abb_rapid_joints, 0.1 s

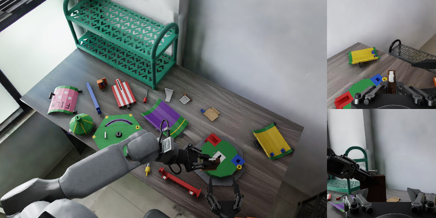R joints -88 70 2 106 7 17 -1, 396 29 171, 83 55 0, 55 -83 -7, 80. L joints 65 -47 -14 -115 -19 32 32, 428 82 177, 50 -68 -53, -81 -59 -2, 16. Camera 62 53 1073, 43 28 -86, 54 -84 0
T_ROB_R: MoveAbsJ [-88.0,69.9,2.2,105.9,7.4,16.9,-0.8], vmax, fine, tool0;
T_ROB_R: g_MoveTo 79.6;
T_ROB_L: MoveAbsJ [65.5,-46.7,-14.3,-115.5,-18.6,32.2,31.5], vmax, fine, tool0;
T_ROB_L: g_MoveTo 16.0;

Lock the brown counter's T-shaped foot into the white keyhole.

T_ROB_R: MoveAbsJ [-87.8,70.6,1.1,104.8,6.4,18.0,-0.9], vmax, fine, tool0;
T_ROB_R: g_MoveTo 79.1;
T_ROB_L: MoveAbsJ [64.9,-45.5,-13.4,-115.5,-20.3,31.6,30.3], vmax, fine, tool0;
T_ROB_L: g_MoveTo 0.0;
